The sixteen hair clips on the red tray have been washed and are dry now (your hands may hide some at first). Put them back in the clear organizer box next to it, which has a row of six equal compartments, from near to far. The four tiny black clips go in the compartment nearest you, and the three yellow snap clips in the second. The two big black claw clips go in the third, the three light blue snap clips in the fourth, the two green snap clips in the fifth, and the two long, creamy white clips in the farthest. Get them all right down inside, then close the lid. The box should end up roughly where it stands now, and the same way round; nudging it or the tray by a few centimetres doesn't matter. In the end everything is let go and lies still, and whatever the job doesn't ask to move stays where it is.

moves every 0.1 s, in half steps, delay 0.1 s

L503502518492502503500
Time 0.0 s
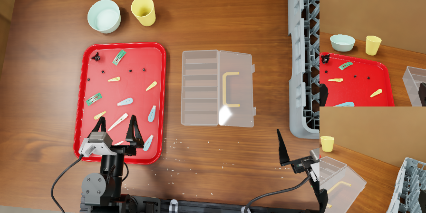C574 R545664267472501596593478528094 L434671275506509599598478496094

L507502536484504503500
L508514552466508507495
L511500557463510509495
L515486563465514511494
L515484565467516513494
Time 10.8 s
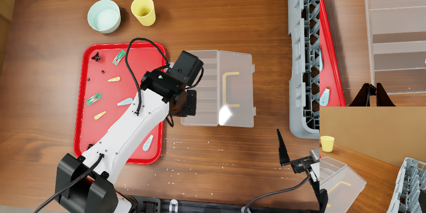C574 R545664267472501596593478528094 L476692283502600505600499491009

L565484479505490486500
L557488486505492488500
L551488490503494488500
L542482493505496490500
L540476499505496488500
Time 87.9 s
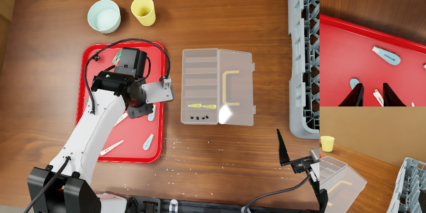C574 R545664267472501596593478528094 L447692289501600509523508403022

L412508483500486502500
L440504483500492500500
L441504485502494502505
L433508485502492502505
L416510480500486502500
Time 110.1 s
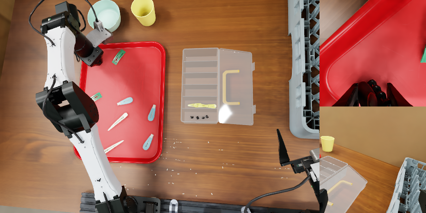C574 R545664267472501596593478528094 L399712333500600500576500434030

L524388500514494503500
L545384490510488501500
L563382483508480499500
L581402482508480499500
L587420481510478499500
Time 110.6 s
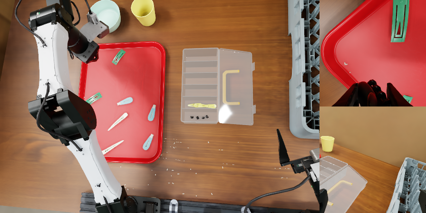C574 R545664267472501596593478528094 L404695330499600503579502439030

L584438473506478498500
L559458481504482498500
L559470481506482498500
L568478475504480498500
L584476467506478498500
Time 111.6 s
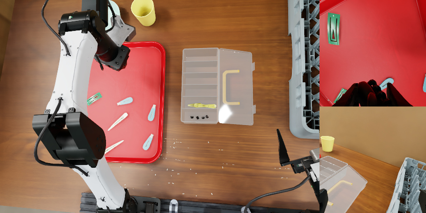C574 R545664267472501596593478528094 L433687317502600502590499456030

L565478479508482497500
L568480477508480497500
L578480468506478498500
L564480477506482498500
L564482477506480498500
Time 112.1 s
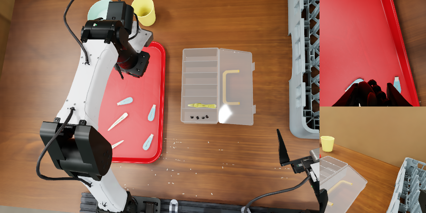C574 R545664267472501596593478528094 L446686312503600503593499462030

L568484475506478498500
L578484470506478498500
L563482479508482497500
L563484479508480497500
L569488479506478498500
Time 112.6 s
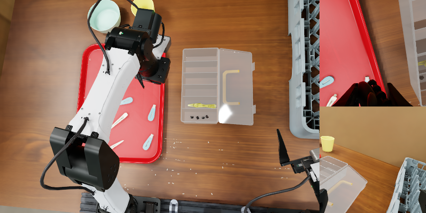C574 R545664267472501596593478528094 L459686306504600504596497471030

L580490474506478496500
L563490481506482498500
L561492483506480498500
L569496487508478497500
L581500484508478495500
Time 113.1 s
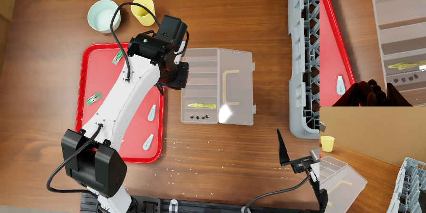C574 R545664267472501596593478528094 L472687301505600505598496480030

L559500485504482498500
L550506492502482500500
L546512498502482500500
L550516502504484500500
L550518504504488502500
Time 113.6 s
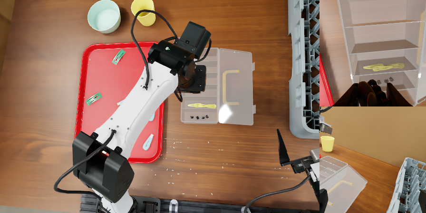C574 R545664267472501596593478528094 L483687298508599507599493489030

L535514507502490502500
L529508512504492502500
L531504516506494502500
L533502515506496502500
L533504513506498502500
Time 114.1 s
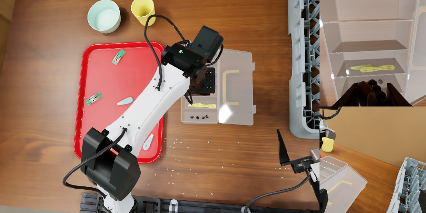C574 R545664267472501596593478528094 L489690297507600506600493493030

L531506516506496502500
L529504516506496502500
L529504516506498502500
L523502514506498502500
L517500515506498502500
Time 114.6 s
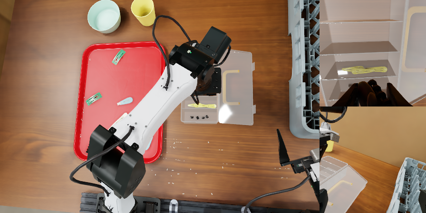C574 R545664267472501596593478528094 L492691297507600506600493494030

L515500515506498502500
L515498515506500502500
L515498515506500502500
L515500515506500502500
L509502511506500502500
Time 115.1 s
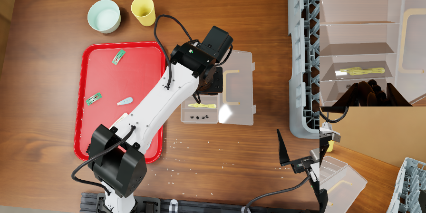C574 R545664267472501596593478528094 L493691297508599507600492494030

L503500508
L498500506
hold
hold
hold
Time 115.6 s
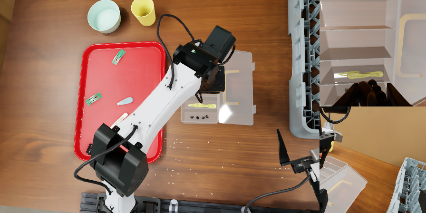C574 R545664267472501596593478528094 L494691299507599509600493494030

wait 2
L500510498498500502500
L498522498494500504500
L498532498492500505500
L496536498492500505500
L496534496492500505500
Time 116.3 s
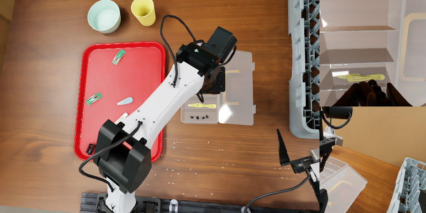C574 R545664267472501596593478528094 L494696299505600506600496494030

L494534496492500505500
L494536496490500507500
L494538496490500507500
L494532496492500505500
L494526496494500504500
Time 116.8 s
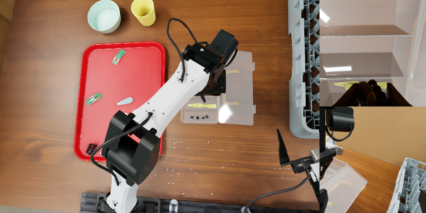C574 R545664267472501596593478528094 L494703298501600501600499494030

L494514498496500502514
L494508498496500502508
L496504500
L496502500
L496502498
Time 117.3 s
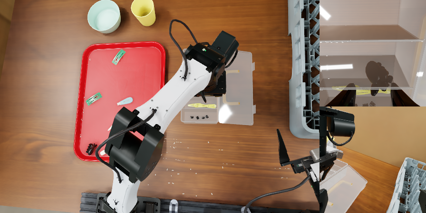C574 R545664267472501596593478528094 L494705298500600500600500495038

L494502498
L496502498
L498490500502500498500
L498480500504500496500
L500462500508500493500
L500446498510500493500
L500430500513500489500
L500416502517500487500
L487410493513496491500
L473410482508494493500
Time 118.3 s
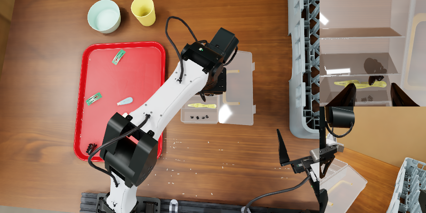C574 R545664267472501596593478528094 L495698299504600505600496494038

L448430474506484496500
L428444472508476495500
L423460470506474498500
L421476470506472500500
L419488466506472500500
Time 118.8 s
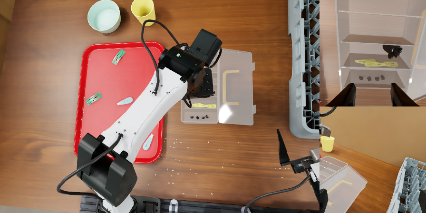C574 R545664267472501596593478528094 L485688294504600508600495504038

L411494461504470500500
L432490471504476500500
L434490471504476498505
L429496467506476498505
L413498459504472500500
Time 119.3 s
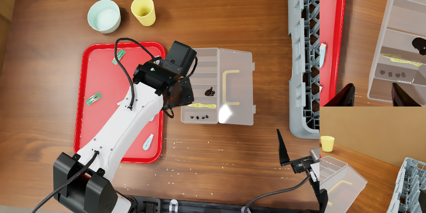C574 R545664267472501596593478528094 L471689289503600509598495519041

L435494469504478500500
L435496469506478500500
L429502465504476500500
L412502457504472500500
L435498469504478500500
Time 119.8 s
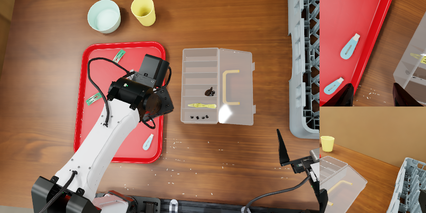C574 R545664267472501596593478528094 L455690282501599511593495536042

L437500467504478502506
L431504463504476502506
L416508454504472502500
L437502467504480500500
L439504467504480502500
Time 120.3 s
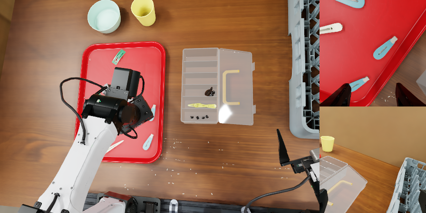C574 R545664267472501596593478528094 L443690278499599512587495549048

L433508461502480502500
L420510454502476502500
L441506464504486502500
L443508464504488502505
L435512461502486502505
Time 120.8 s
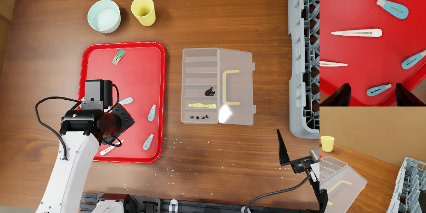C574 R545664267472501596593478528094 L430691272496599513578494563049

L422514454502480502500
L447510464502488502500
L451514464502490500500
L443520462502486500500
L434526455502482500500
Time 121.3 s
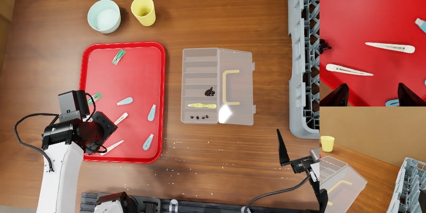C574 R545664267472501596593478528094 L414693266492599513566495575052

L461520465502492500500
L469522468502494500500
L470524472502494500500
L470526470502492498500
L478526472502494498500
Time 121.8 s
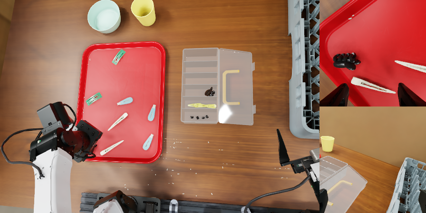C574 R545664267472501596593478528094 L404696262489598514557495582052

L490522477
L496522480
L499522482
L499524482498502494500
L501526482498502494500
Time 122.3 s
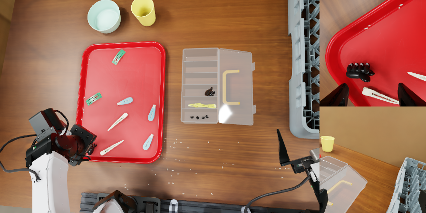C574 R545664267472501596593478528094 L399699260487598514554495584052

L501524484500502494500
L503524482500502494500
L505522484500504494500
L509518485500504494500
L511516487500504494500
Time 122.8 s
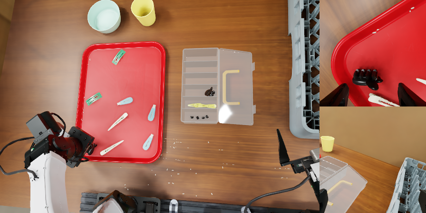C574 R545664267472501596593478528094 L397701259487598513554496584052

L513514489500504494500
L513514489500504494500
L513512489502502494500
L513512489502502494500
L511508493
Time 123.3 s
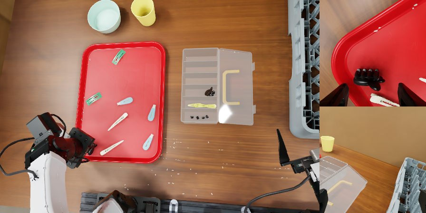C574 R545664267472501596593478528094 L397702258488599513554496584052

L506500500
hold
hold
hold
hold
